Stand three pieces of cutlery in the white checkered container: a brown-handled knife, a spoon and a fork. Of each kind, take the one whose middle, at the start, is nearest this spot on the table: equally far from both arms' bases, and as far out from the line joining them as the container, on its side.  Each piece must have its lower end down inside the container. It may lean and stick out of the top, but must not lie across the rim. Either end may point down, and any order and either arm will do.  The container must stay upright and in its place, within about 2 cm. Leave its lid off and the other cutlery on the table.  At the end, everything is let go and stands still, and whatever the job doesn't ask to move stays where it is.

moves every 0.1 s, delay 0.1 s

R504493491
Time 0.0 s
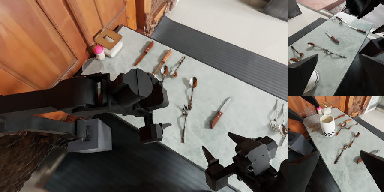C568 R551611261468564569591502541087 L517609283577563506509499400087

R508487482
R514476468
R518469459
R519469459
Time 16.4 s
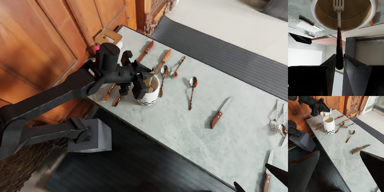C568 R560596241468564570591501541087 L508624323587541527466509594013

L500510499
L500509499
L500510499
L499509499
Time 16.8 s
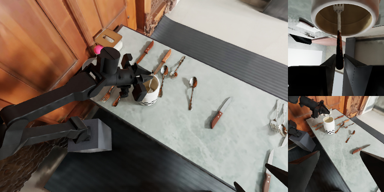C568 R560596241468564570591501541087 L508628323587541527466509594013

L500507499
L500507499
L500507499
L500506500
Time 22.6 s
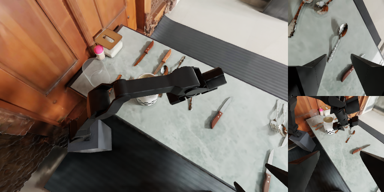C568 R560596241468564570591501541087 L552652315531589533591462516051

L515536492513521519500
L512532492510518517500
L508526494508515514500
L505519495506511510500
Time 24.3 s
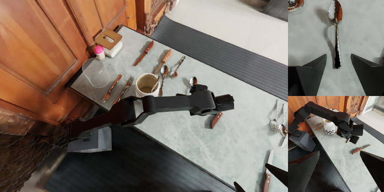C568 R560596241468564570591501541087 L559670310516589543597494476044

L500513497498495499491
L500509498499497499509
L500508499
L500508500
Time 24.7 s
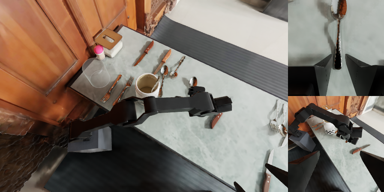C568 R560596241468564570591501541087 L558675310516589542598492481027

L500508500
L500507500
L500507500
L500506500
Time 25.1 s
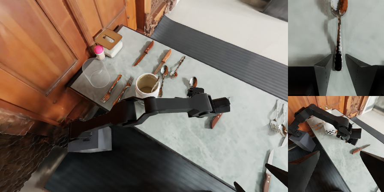C568 R560596241468564570591501541087 L558677310516589542598492481027

L499505500
L499503500500500501473
L499503500500500501473
L500503500500500501486
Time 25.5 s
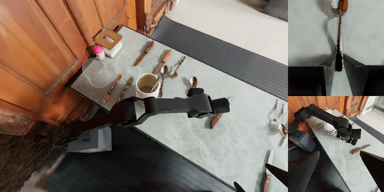C568 R560596241468564570591501541087 L559677310516589543598492481012

L499503499499500501488
L500502499499500500488
L499503500500500500488
L499491499
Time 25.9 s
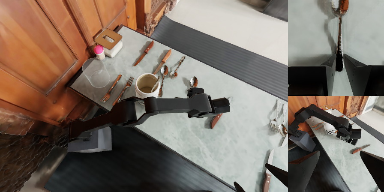C568 R560596241468564570591501541087 L559677310516589543598491481012

L499480500
L501483500
L501491501
L501498500
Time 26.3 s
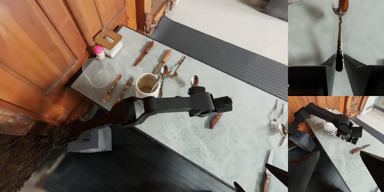C568 R560596241468564570591501541087 L558673310516589543598492481012

hold
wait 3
L500488500498498497490
L499478501497495495490
L496465502495491491490
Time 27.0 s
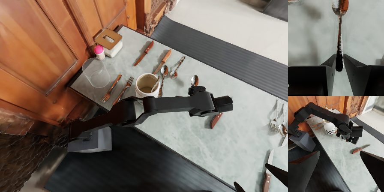C568 R560596241468564570591501541087 L558669309517590541598489484012

L493458502493488488490
L490459502492486486490
L488461503492486486490
L485465504492486488490
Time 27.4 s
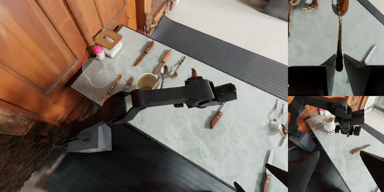C568 R560596241468564570591501541087 L556655310524590537596473501012

L484467504492487488490
L482467504491487487490
L481469504491486488490
L481470505491486488490
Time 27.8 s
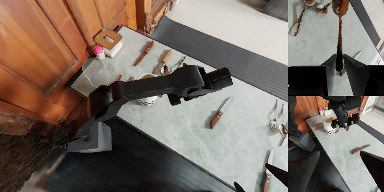C568 R560596241468564570591501541087 L549639312534588532586457526012

L480471505491486488490
L480473504490487488490
L479474505490487488490
L479475505490486488490
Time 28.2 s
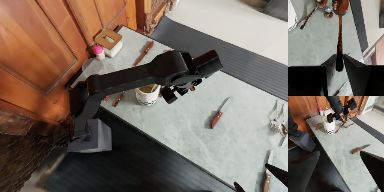C568 R560596241468564570591501541087 L542629314542586529574449545012

L478476504490486489490
L479476504490487489490
L479477504490487488490
L479479504490487488490
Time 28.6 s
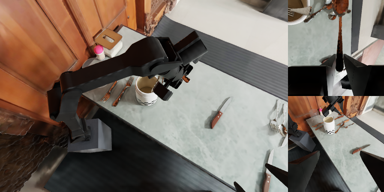C568 R560596241468564570591501541087 L533617316551582526552446566012

L480480504489487488490
L480481504489488489490
L481481503489488489490
L482483502488488488490
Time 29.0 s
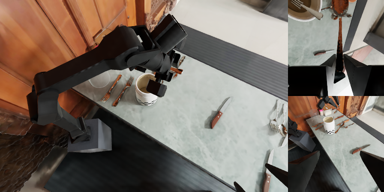C568 R560596241468564570591501541087 L526610318558577525533450580012

L482484502488488488490
L484485501488488488490
L485485501488489488490
L486487500488490488490
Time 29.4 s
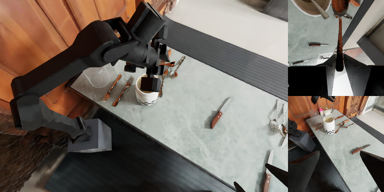C568 R560596241468564570591501541087 L519603319566571523510460591012

L488488499487490488490
L490489498486490488490
L491490497486492488490
L494493496487494489490
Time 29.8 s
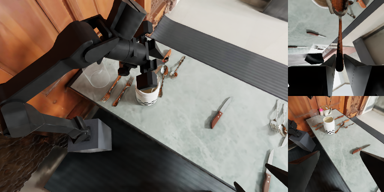C568 R560596241468564570591501541087 L514597318576562521490480597012

L497494496488495490490
L499497497493497494490
L500499499498499498490
hold
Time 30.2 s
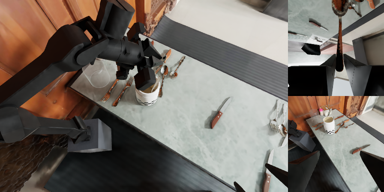C568 R560596241468564570591501541087 L514595317580557518484492598012

hold
hold
hold
L499506501
L497512501
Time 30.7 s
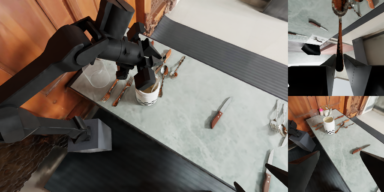C568 R560596241468564570591501541087 L514596318580557518484491598012

L498516500499499500490
L499512500
L498511500
L497512501
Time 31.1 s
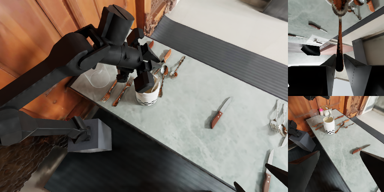C568 R560596241468564570591501541087 L513601318580557519483492598012

L497515501
L497515501
L497514501
L497515501
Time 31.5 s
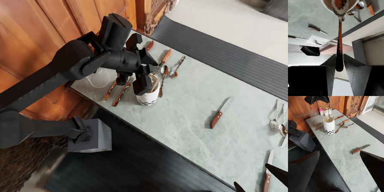C568 R560596241468564570591501541087 L512606318580557519483492598012

L498510500
L498510500
L498511501
L497515501
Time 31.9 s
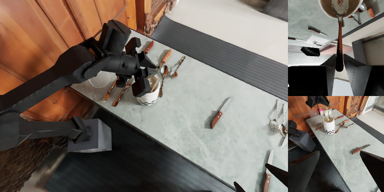C568 R560596241468564570591501541087 L511611319580557519483492598012

L497515501
L497515501
L497515501
L498510500
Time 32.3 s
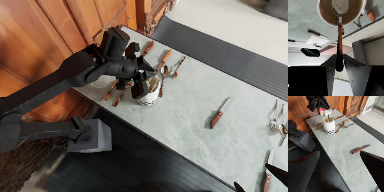C568 R560596241468564570591501541087 L509617319580557519483492598012

L498509501
L497512501
L497515501
L497514500
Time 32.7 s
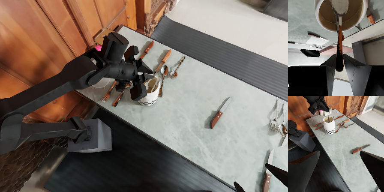C568 R560596241468564570591501541087 L508622320580557519483492598012

L497513501
L497512501
L497511501
L498509500
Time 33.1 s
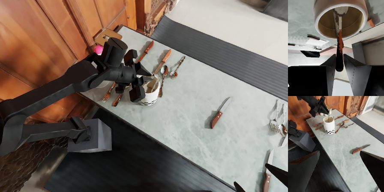C568 R560596241468564570591501541087 L507627320580557519483492598012

L498509500
L498508500
L499508500
L499506500
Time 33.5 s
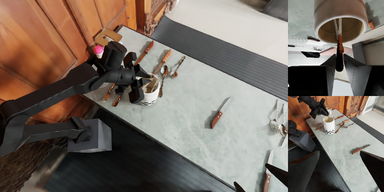C568 R560596241468564570591501541087 L506630320580557519483492598012

L499505500
L499506500
L499505501
L499504500
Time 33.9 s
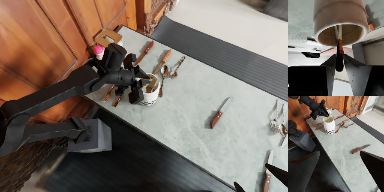C568 R560596241468564570591501541087 L506632320580557519483492598012

L499504500
L499505500
L499505500
L499505500
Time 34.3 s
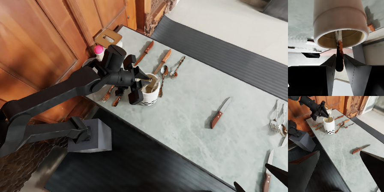C568 R560596241468564570591501541087 L506634320580557519483492598012

L499504500
L499504500
L499504500
L499504500
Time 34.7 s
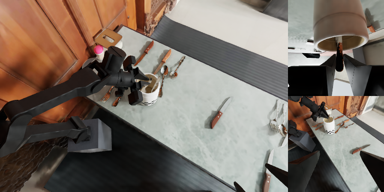C568 R560596241468564570591501541087 L505636320580557519483492598012

L500503500
hold
hold
hold
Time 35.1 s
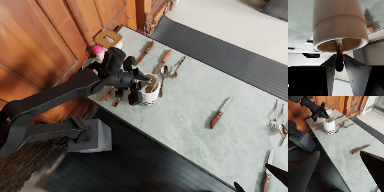C568 R560596241468564570591501541087 L505636320580557519483492598012

hold
L500500500500500500522
L500500500500500500522
L500500500500500500521
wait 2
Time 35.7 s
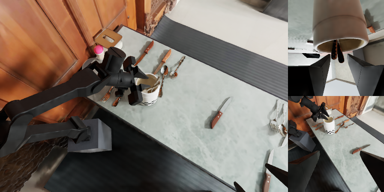C568 R560596241468564570591501541087 L505636320580557519483492598035

hold
L491493497500499500500
L483486494500498500500
L471476487500496500500
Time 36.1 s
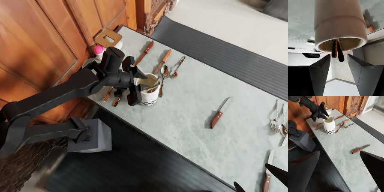C568 R560596241468564570591501541087 L503635320580557519482492598035

L462471481500495500500
L458469477500494500515
L458470477500494500515
L462473478500494500507
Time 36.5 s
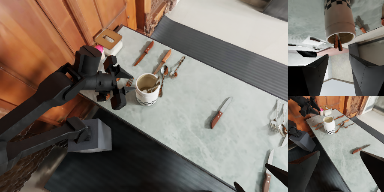C568 R560596241468564570591501541087 L488623312578557525475492597048

L466476480500494500500
L481487488500496500500
L493495496
hold
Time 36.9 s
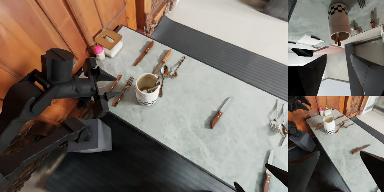C568 R560596241468564570591501541087 L478615306577556530469491595050

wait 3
R500503503499501500500
R500508513496505501500
R501517526492510501500
R503525537488515502500
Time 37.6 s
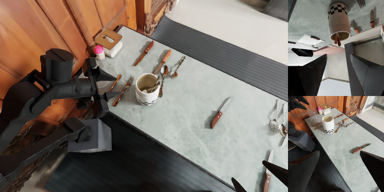C568 R560598244470567568593503537087 L478615306577556531469491595050

R506534546486519502500
R510544552484523503500
R514554554483525502500
R520561553483527502500
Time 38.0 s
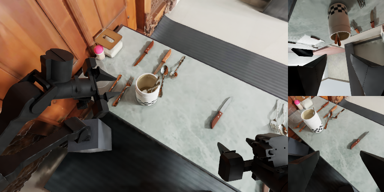C568 R563613262487579560599510508087 L478615306577556531469491595050

R524567549483528502500
R528571543484529501500
R530571535485528500500
R531570527487526499500
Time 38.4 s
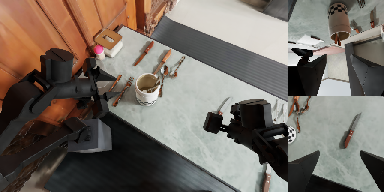C568 R573641280506591541594509467087 L477615306577556531469491595050

R528564519489522499500
R524554512491519499500
R518540507493514499500
R511525503496508499500
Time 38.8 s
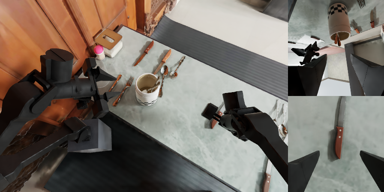C568 R585667287518596522579499438087 L477615306577556531469491595050

R505510502499503500500
R501502501
hold
hold
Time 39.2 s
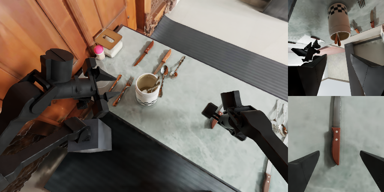C568 R586669287519596521577499437087 L477615306577556531469491595050

hold
R497504502499500499460
R495507504499501499460
R494508504500501500464
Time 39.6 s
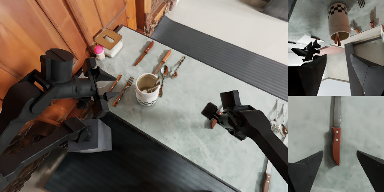C568 R585671288519596520577497437050 L477615306577556531469491595050

R497508503500502500486
R499509502500501500506
R500510501
R500509500
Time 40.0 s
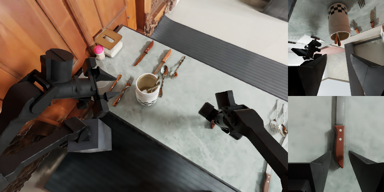C568 R584674289520596520576498435036 L477615306577556531469491595050

R500508500
R499507500
R500507500
R500505500
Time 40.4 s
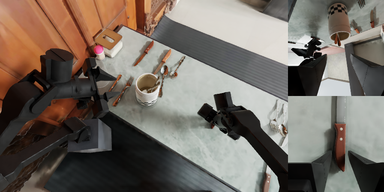C568 R584677289520596520576498435035 L477615306577556531469491595050

R500502499500500500465
R500501499500500500465
R500501499499500500479
R501501499499500500483
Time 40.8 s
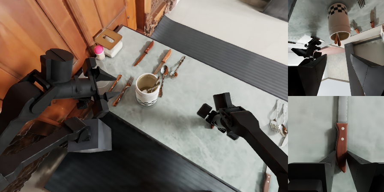C568 R584677289520596520576498436017 L477615306577556531469491595050

R501501500500500500483
R500502499500500500483
R500490499
R500479499
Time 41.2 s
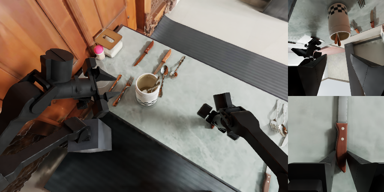C568 R584677289520596520576498435017 L477615306577556531469491595050

R500482501
R500492501
hold
hold
